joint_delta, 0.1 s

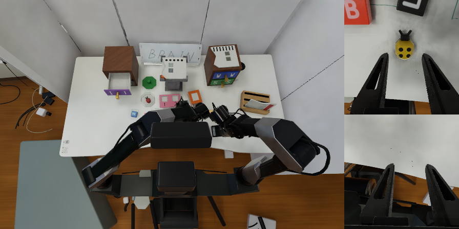R joints 37 91 -33 16 -9 31, 192 -218 107, 19 2 -98, 7 -100 -1, 42. L joints -60 147 -112 47 15 -64, 253 -59 34, 18 1 -98, 7 -100 1, 46. Camera -10 8 983, 32 0 -95, -2 -100 0

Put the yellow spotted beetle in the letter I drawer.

R500500500500500500501 L501507516480505501501
